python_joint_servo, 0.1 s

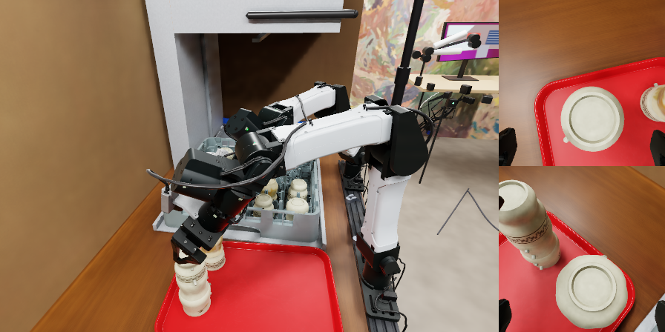R joints 50 130 124 -36 4 2, 398 226 209, 50 54 -68, 73 -69 -1, 93. L joints 25 97 87 -49 16 30, 406 382 216, 57 -5 -82, -15 -99 -4, 87. Camera 207 764 624, 17 -85 -49, -98 -19 -2
right.servo_j([0.877, 2.266, 2.162, -0.626, 0.071, 0.031])
right.gripper.move(0.093)
left.servo_j([0.444, 1.685, 1.516, -0.857, 0.280, 0.523])
left.gripper.move(0.087)

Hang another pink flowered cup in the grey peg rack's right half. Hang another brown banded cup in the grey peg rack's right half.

right.servo_j([0.876, 2.277, 2.186, -0.618, 0.112, 0.065])
right.gripper.move(0.094)
left.servo_j([0.453, 1.654, 1.496, -0.850, 0.311, 0.536])
